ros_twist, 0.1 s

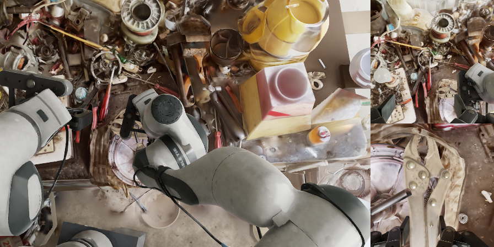R 388 199 51, 1 17 -99, 100 -2 1, 47. L 350 358 405, 50 1 -87, 0 -100 -1, 89. Camera 187 60 1212, 21 4 -98, 20 -98 0

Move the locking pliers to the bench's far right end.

right_twist: {linear: {x: 0.054, y: -0.103, z: 0.089}, angular: {x: 0.00, y: 0.00, z: 0.00}}
right_gripper: {position: 0.006}
left_twist: {linear: {x: 0.000, y: 0.000, z: 0.000}, angular: {x: 0.00, y: 0.00, z: 0.00}}
left_gripper: {position: 0.089}
